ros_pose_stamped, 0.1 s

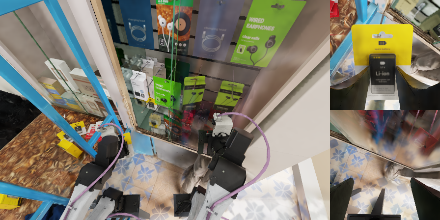R 190 -242 303, 83 2 -56, 1 -100 -1, 87. L 225 166 200, 82 6 -57, 19 -97 17, 39. Camera -82 -61 866, 62 1 -78, -1 -100 -3
right_pose: {position: {x: 0.1896, y: -0.2415, z: 0.3031}, orientation: {x: -0.882, y: -0.002, z: -0.471, w: 0.008}}
right_gripper: {position: 0.0870}
left_pose: {position: {x: 0.2248, y: 0.1663, z: 0.1997}, orientation: {x: 0.878, y: 0.122, z: 0.462, w: 0.031}}
left_gripper: {position: 0.0385}

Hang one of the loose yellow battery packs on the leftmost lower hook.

right_pose: {position: {x: 0.1897, y: -0.2416, z: 0.3034}, orientation: {x: -0.882, y: -0.002, z: -0.471, w: 0.008}}
left_pose: {position: {x: 0.2584, y: 0.1545, z: 0.1999}, orientation: {x: 0.848, y: 0.089, z: 0.522, w: 0.024}}
left_gripper: {position: 0.0000}
